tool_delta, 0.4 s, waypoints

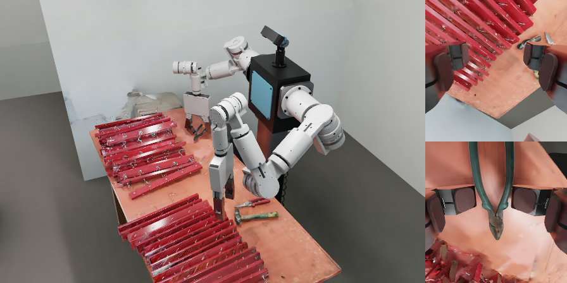R -81 1285 1945, 4 100 2, 91 -2 -40, 26. L 51 1094 1129, 7 100 5, 38 -7 92, 102. Camera 1298, 0 56 83, 100 0 0

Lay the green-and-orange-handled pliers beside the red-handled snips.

R502499481500500500489 L500500500500500500500
